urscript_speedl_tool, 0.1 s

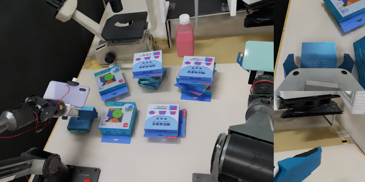R 288 595 588, 39 29 87, 92 -1 -40, 128. L -382 731 569, 9 82 57, 98 1 -17, 109. Camera 761, -16 74 66, 98 21 0

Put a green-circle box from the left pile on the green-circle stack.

speedl(in_tool([0.000, 0.000, 0.000, 0.00, 0.00, 0.00]), a=5) # right
rq_move(1) # right
speedl(in_tool([0.238, 0.086, -0.085, 0.26, -0.05, -0.45]), a=5) # left
rq_move(18) # left
